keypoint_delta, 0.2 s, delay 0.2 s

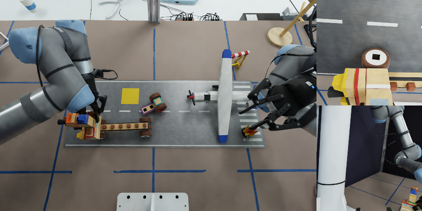R 225 375 104, -88 12 -45, -46 -11 88, 40. L -242 577 157, 3 72 -70, 100 1 5, 38. Camera 691, 1 94 35, 100 -1 0

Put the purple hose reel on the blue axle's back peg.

R500500500502501496498499504 L531421532509511512488524528
